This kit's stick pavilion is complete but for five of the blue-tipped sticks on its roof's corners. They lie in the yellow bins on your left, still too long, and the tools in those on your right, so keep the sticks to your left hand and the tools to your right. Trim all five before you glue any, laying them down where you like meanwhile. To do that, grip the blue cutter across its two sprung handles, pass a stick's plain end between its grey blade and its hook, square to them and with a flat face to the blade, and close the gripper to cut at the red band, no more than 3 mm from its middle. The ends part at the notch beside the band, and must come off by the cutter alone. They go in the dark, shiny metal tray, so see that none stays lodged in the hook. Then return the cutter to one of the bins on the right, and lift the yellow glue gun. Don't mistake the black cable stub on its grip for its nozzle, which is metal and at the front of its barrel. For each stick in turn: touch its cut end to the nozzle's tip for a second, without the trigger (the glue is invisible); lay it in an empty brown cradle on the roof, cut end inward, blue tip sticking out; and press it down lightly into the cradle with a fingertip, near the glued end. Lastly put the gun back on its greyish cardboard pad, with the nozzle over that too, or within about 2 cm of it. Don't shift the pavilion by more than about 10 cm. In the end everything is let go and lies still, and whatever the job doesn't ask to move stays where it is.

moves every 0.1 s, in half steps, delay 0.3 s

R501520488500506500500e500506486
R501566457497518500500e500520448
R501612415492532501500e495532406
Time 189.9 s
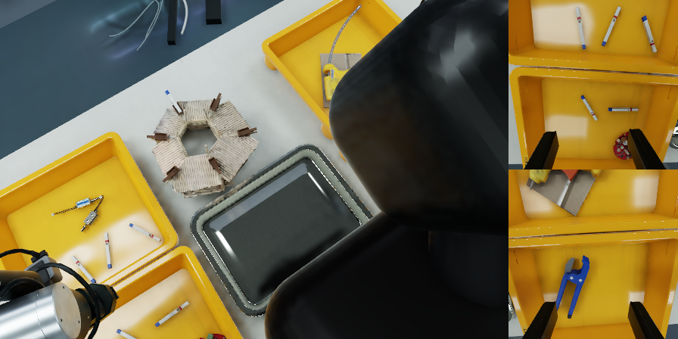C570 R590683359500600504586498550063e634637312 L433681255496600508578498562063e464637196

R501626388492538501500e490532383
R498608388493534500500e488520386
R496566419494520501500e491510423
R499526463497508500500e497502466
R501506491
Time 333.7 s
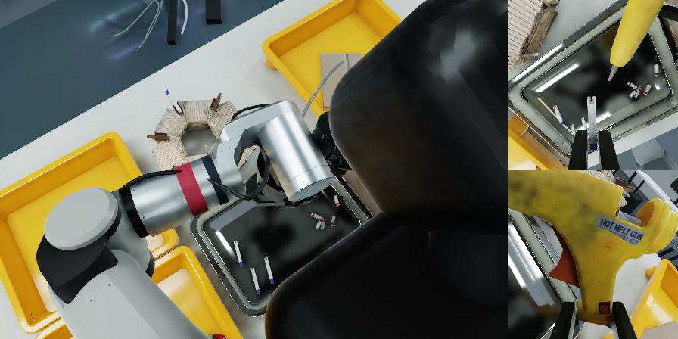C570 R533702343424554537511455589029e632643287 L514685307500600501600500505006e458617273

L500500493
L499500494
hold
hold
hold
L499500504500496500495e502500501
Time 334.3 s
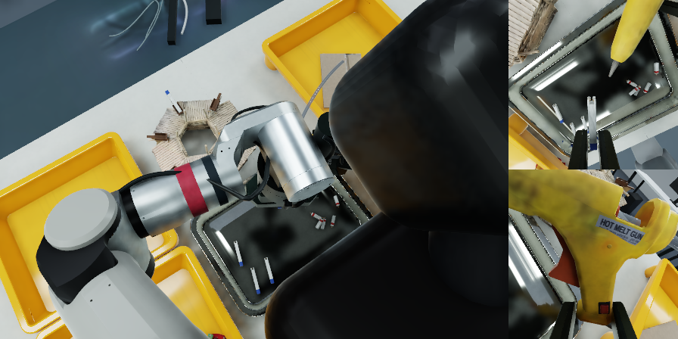C570 R533702344424554537511455589029e632643287 L514685306500600500600500506006e458617273

L498500520500482500495e505500503
L497500539501466498495e509500509
L494496557502452497495e512500511
L492494570502438494495e515500513
L489494578501428491495e517500514
L484492582501420491495e520500517
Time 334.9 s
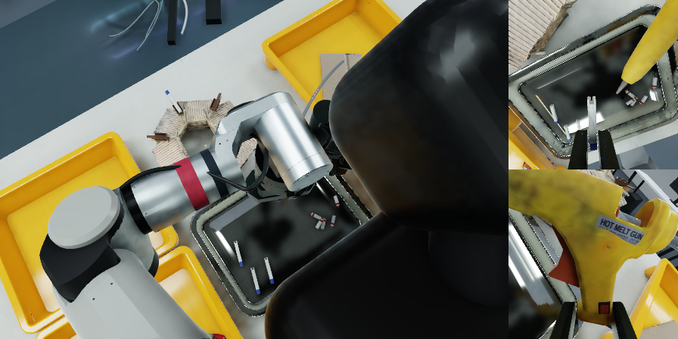C570 R533702344424554537511455589029e632643287 L513685311501600501597499524006e460617274

L481492582500416490495e522500518
L482492578496416488495e522498518
L480494569495416487495e523498516
L481496562493420485495e521498515
L483498552493426485495e520498514
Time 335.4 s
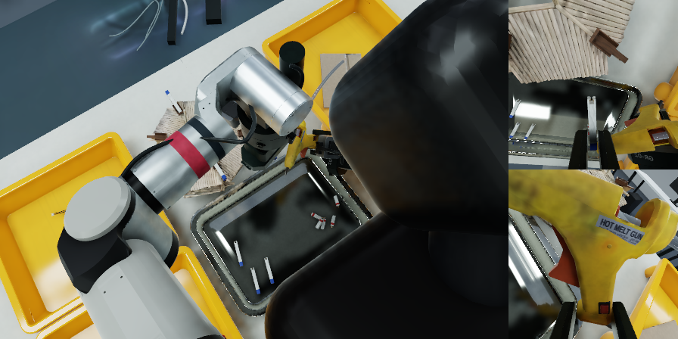C570 R533702344424554537511455589029e632643287 L509683331508600503556493582006e464617278

L484500543492434487495e518500513
L487502532493446490495e517500510
L491502523493460493495e511498508
L495500514496478495495e507498505
L500498507500492497495e502500501
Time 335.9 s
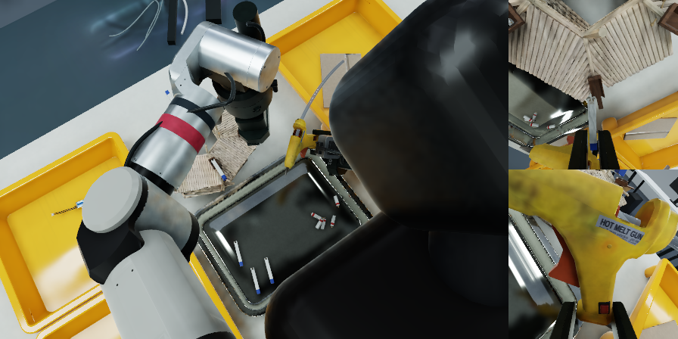C570 R533702344424554537511455589029e632643287 L504683345517598505490497599006e469617281

hold
hold
hold
hold
L500508500
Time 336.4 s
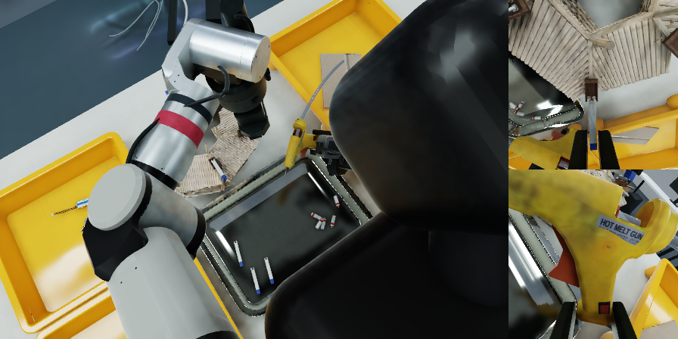C570 R533702344424554537511455589029e632643287 L503683347519598505476500597006e471617282

L501514498
L501518498500502500495
L501516498
L501516498
L501514498
L500510497
L498508499
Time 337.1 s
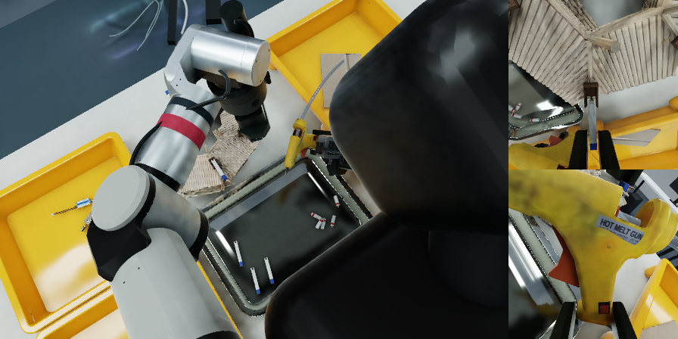C570 R533702344424554537511455589029e632643287 L503686347520598505476500597006e472618282

L498510499
L500508497
L500506497
L500504500
L500504500500502503515
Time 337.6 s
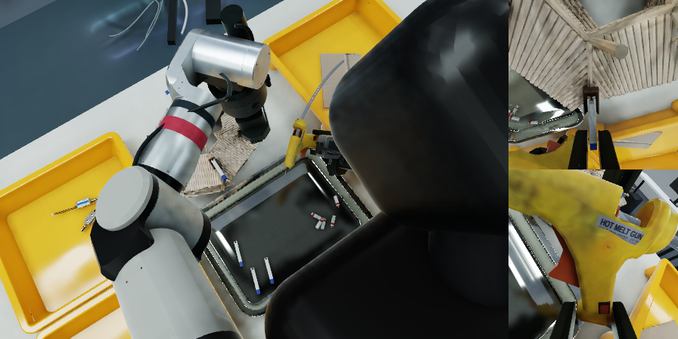C570 R533702344424554537511455589029e632643287 L503688347520598505476500597006e472619282

L498502499500502503515
L500500500500502500511
hold
hold
hold
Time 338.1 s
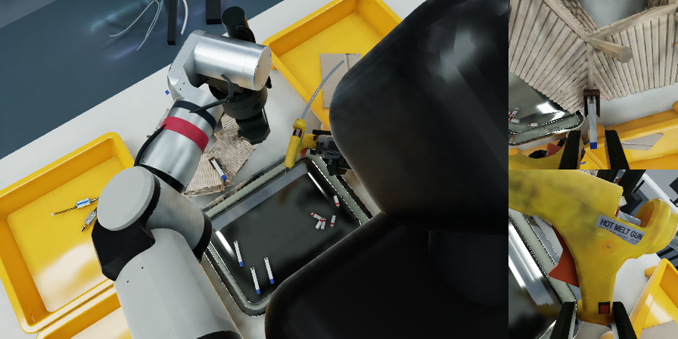C570 R533702344424554537511455589029e632643287 L503689347519598505476499597019e473619282

hold
L500488500
L500476500
L497476500
L497488500e490486503
L498496499e493490503
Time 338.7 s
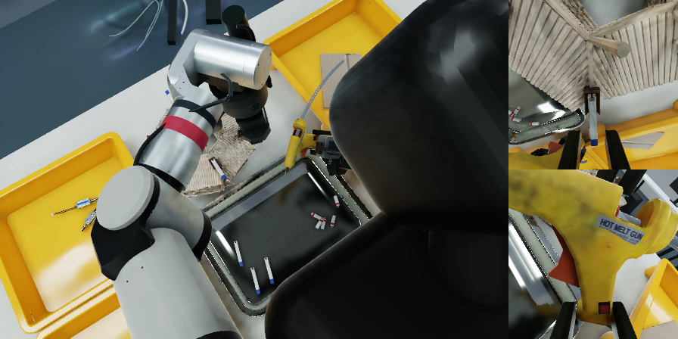C570 R533702344424554537511455589029e632643287 L503688347519598505477500597019e472618282

hold
hold
hold
hold
hold
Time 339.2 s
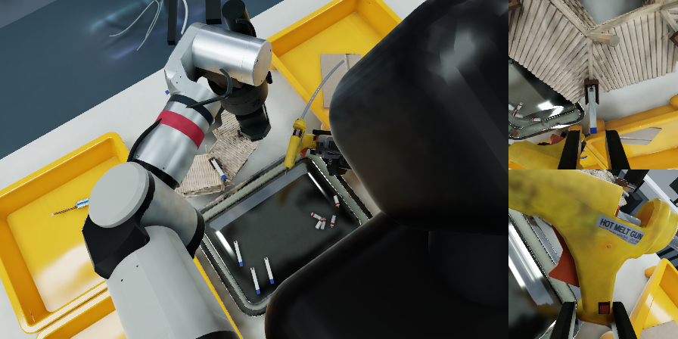C570 R533702344424554537511455589029e632643287 L503685347520598505477499597019e470617282

hold
L485508490e488506489
L458522466e463518466
L451526458e456522459
L475514477e477512477
hold
L503498502
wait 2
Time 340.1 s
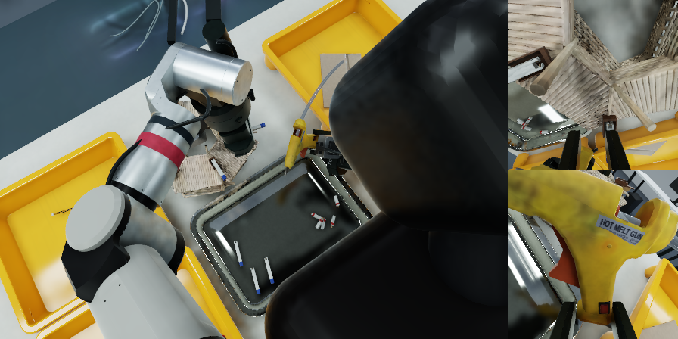C570 R533702344424554537511455589029e632643287 L496689341519598505477500597019e464619277

L502502501
hold
L502504501
L502506501
L503506500
L501506498
L500508500
L500508500
L501506498
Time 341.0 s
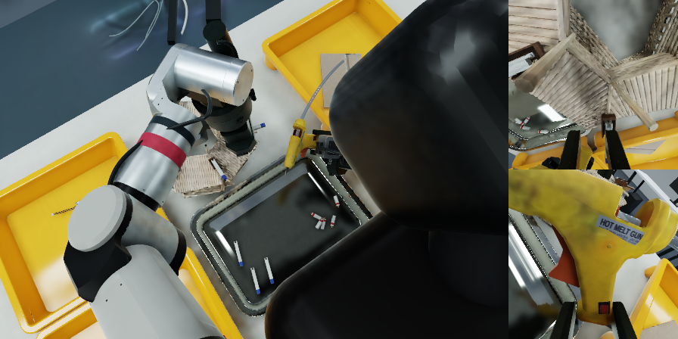C570 R533702344424554537511455589029e632643287 L497690341520598505477499597019e465620277

L500506497
L500506497
L500506497
L500506497
L498504496
L498504496
L498504496
L498504496
L498504496
L498504496
L498504496
L498504496
L498504496
L498504496
L498502496
L496502495
L496500495
L498500496
L500498497
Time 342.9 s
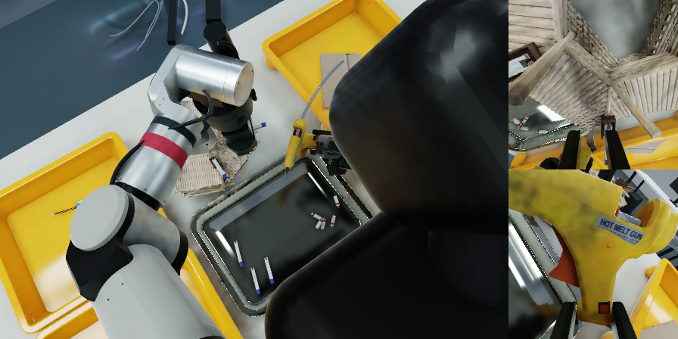C570 R533702344424554537511455589029e632643287 L497690342520598506477499597020e465620277

L500488497
L498476499
L500480503
L501488506
L502494504
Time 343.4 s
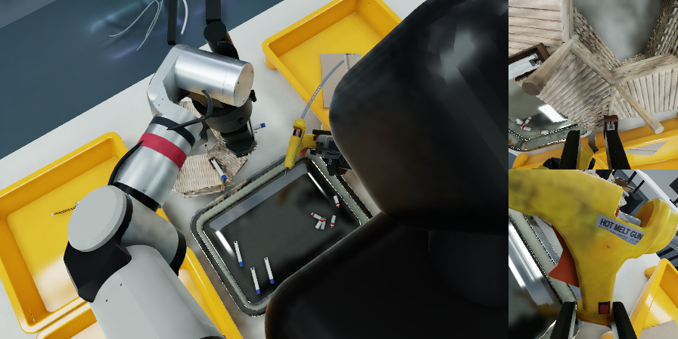C570 R533702344424554537511455589029e632643287 L497689340519598504477500597020e465620277

L500494503
L499494504
L499494504
hold
hold
hold
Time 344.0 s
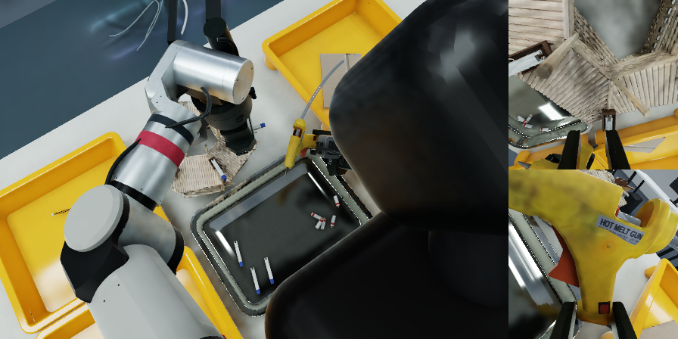C570 R533702344424554537511455589029e632643287 L497687341519598505477500597020e464619277

L501500498500504503500e498500499
L501500491503514507500e495498497
L505502479506530512500e490498493
L506506467509542519500e484496488
L510510455508554523500e482496487
L512510445507562522500e480494486
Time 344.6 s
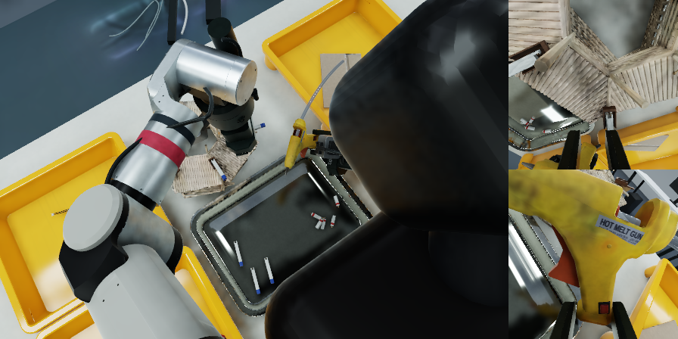C570 R533702344424554537511455589029e632643287 L497687340517598505484497599020e463619276

L515510434507566522500e477492484
L515514423504570522500e476492483
L518514412502572518500e476492483
L519512408501568516500e477492481
L517510407499562512500e478492482
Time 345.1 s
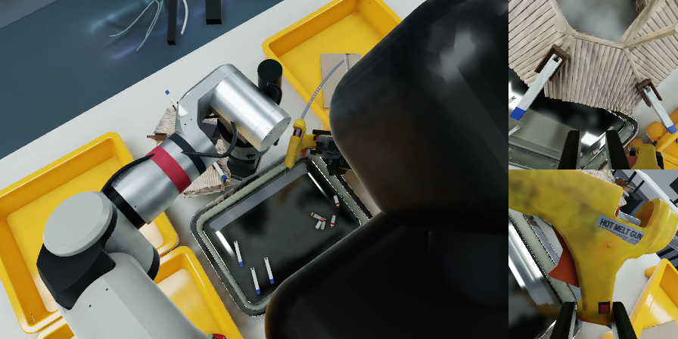C570 R533702344424554537511455589029e632643287 L500689327501600508538492592020e458617273

L516508411496556509500e482492485
L510504424497546508500e485494487
L508502440498534503500e486494488
L504500463497520500500e491496491
L502500487500508500500e497498498
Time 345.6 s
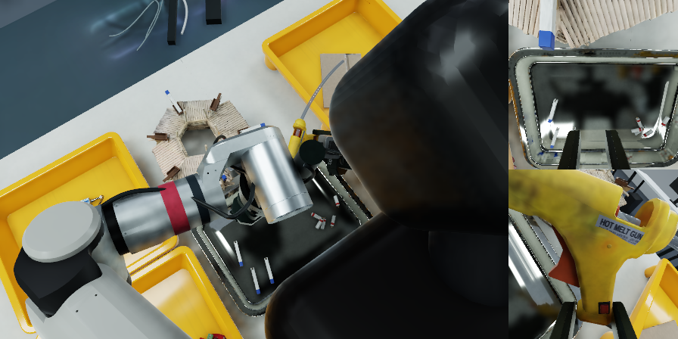C570 R533702344424554537511455589029e632643287 L505692304495599509582499557020e453615269

L501500496
hold
hold
hold
L495516494500504500500e496506492
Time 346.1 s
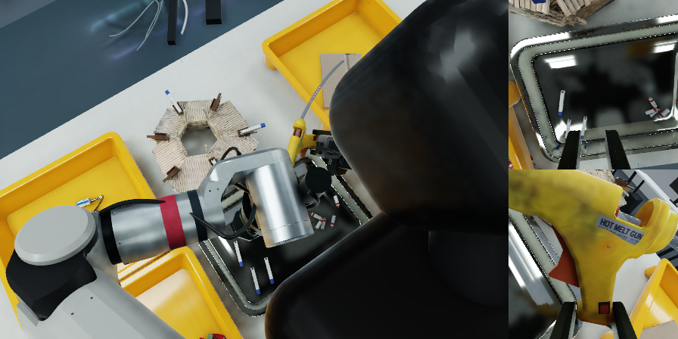C570 R533702344424554537511455589029e632643287 L506692298495599509589501547020e451615266

L478550479498510499500e487520466
L456586454495518497500e476532437
L444604431494522498500e471534420
L447596423494522501500e478530423
L468564438494516501500e486518446
L486526471497506500500e495508477
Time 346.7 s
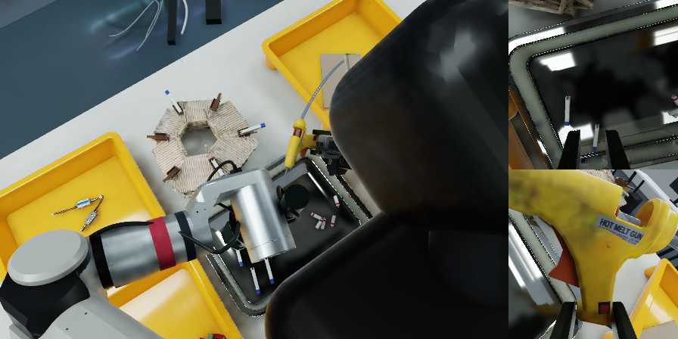C570 R533702344424554537511455589029e632643287 L500703292497600509593499536020e448618259

L497506493
hold
hold
hold
L501510498
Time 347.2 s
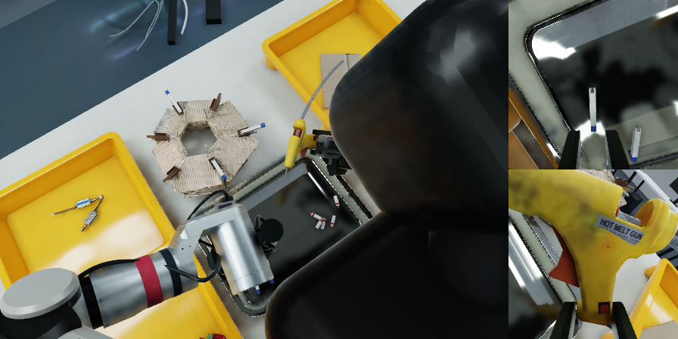C570 R533702344424554537511455589029e632643287 L494714283498600507596500528020e445622250

L500520500
L501522498
L502520497
L502518497
L501516498
L501512498
L501508498
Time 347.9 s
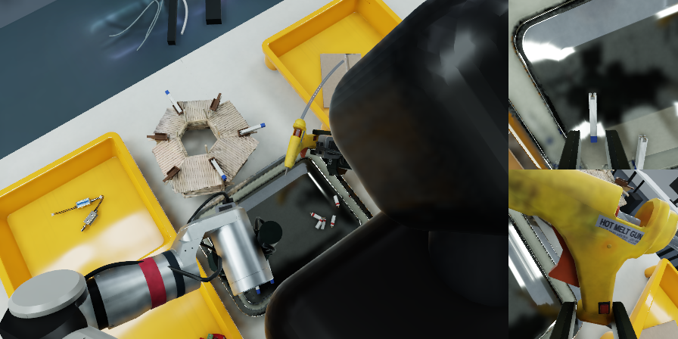C570 R533702344424554537511455589029e632643287 L494718283498600507596500528020e446624249

L501506498
L501502498498500499481
L502502497498500499481
L500500500500500500492
L500500500500500500495
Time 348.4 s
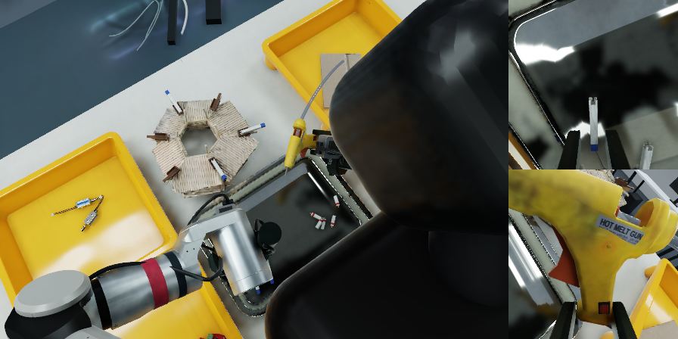C570 R533702344424554537511455589029e632643287 L494720283498600507596500528014e447625249

L500500500500500500495
L500500500500500500495
L500488500
L500476500
L500470503
L500470503
L500478503
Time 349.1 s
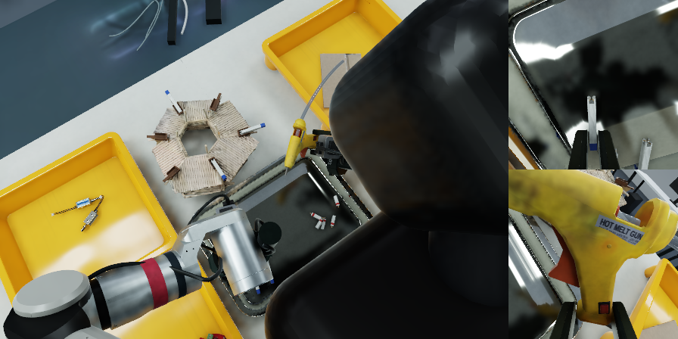C570 R533702344424554537511455589029e632643287 L494719282498600506596500527006e447624249

L500490503
L500496503
hold
hold
hold
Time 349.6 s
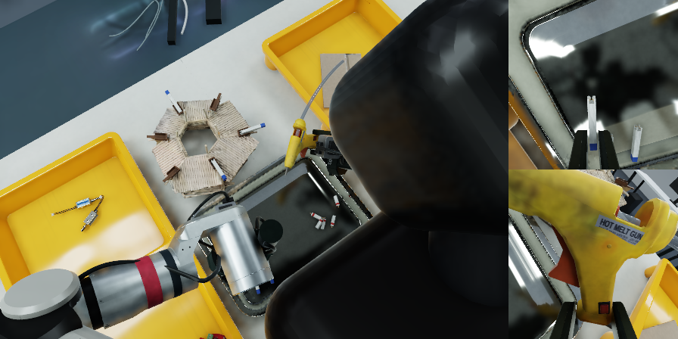C570 R533702344424554537511455589029e632643287 L494714283498600507596500527006e446622250

hold
hold
hold
L514484515e507500517
L542456537499504502495e521500547
L555448544502508501495e526500553
L534472524e515500528
L508494503
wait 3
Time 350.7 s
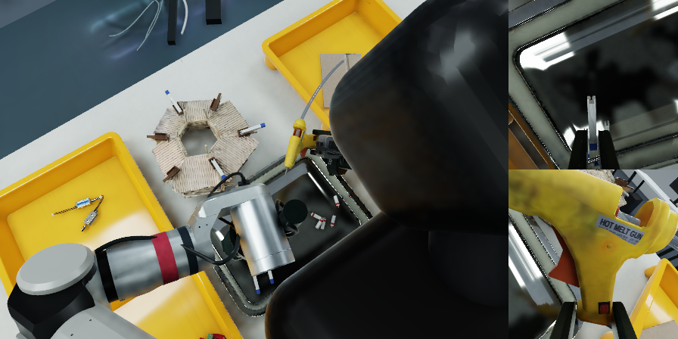C570 R533702344424554537511455589029e632643287 L502707289497600507597501525006e450622258

L514482532499506502495e515502523
L554434590494520501495e551502573
L599388624491532496495e584496606
L597396591491528491495e575490588
L549450537496512495495e537494538
L509490509
hold
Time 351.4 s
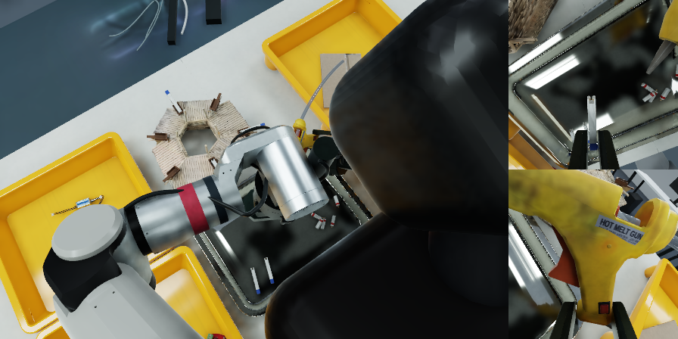C570 R533702344424554537511455589029e632643287 L514692304499600501600501509006e458622270

hold
hold
L502500504
L502500504
L501500506
L501500506
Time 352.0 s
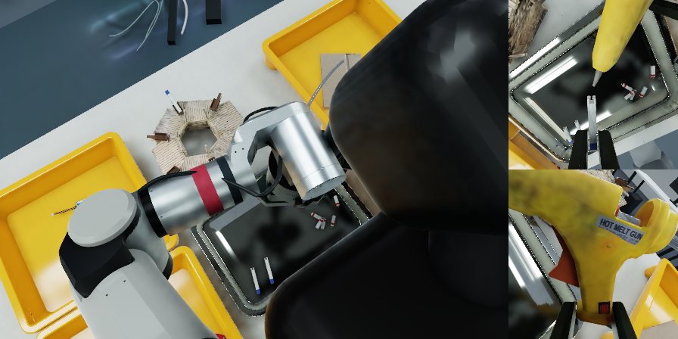C570 R533702344424554537511455589029e632643287 L518688307500600500600500506006e463621274

L501500506e497482510
L501500506e497480510
L495502504
L498502503
hold
